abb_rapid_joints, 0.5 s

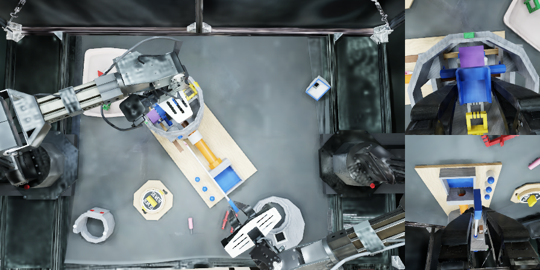R joints 33 8 19 -33 65 -80, -112 -90 123, 40 29 -87, -60 80 -1, 10. L joints 24 21 -10 -4 93 167, 151 89 146, -15 21 -97, 81 59 0, 40. Camera 7 6 846, 10 -2 -99, 0 -100 2
T_ROB_R: MoveAbsJ [32.6,7.6,18.6,-32.7,64.9,-79.5], vmax, fine, tool0;
T_ROB_R: g_MoveTo 9.7;
T_ROB_L: MoveAbsJ [24.0,20.9,-10.5,-3.6,92.9,167.5], vmax, fine, tool0;
T_ROB_L: g_MoveTo 39.6;

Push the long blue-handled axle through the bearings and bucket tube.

T_ROB_R: g_MoveTo 0.0;
T_ROB_L: MoveAbsJ [23.6,21.4,-9.5,-3.6,91.9,166.7], vmax, fine, tool0;
T_ROB_L: g_MoveTo 0.0;
